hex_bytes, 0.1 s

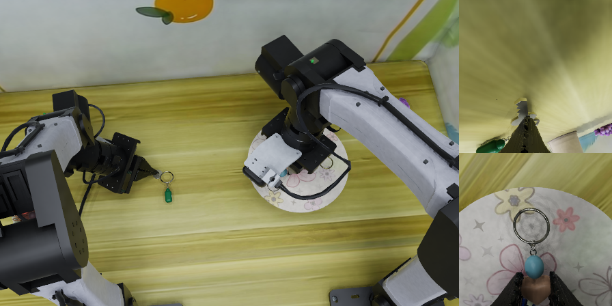R 100 706 255, -8 99 -15, -72 5 69, 21. L -152 817 282, 59 80 8, 32 -33 89, 0. Camera 834, 0 93 36, 100 0 0

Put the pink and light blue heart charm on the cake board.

7F47F380580B8057EAE378008008007F18097F9FFF
